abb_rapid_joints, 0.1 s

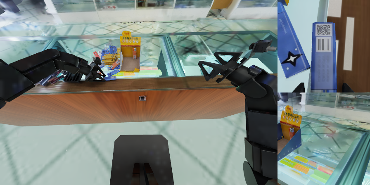R joints 2 31 -16 -118 -51 25 38, 511 -261 197, 85 52 -8, 53 -85 0, 99. L joints 55 -50 -68 70 48 -61 -24, 567 237 15, 8 -63 -77, -99 -14 1, 36. Torso joints 13. Base. Camera 221 28 438, 50 -1 -87, -1 -100 0
T_ROB_R: MoveAbsJ [2.2,30.8,-15.5,-118.2,-51.0,24.9,37.9], vmax, fine, tool0;
T_ROB_R: g_MoveTo 99.3;
T_ROB_L: MoveAbsJ [55.1,-49.6,-68.4,70.2,47.6,-61.0,-23.6], vmax, fine, tool0;
T_ROB_L: g_MoveTo 36.3;
Set_torso [13.4];
Set_base [0.0,0.0,0.0];

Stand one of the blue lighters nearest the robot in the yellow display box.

T_ROB_R: g_MoveTo 99.2;
T_ROB_L: g_MoveTo 15.1;
Set_base [-0.1,0.2,0.0];
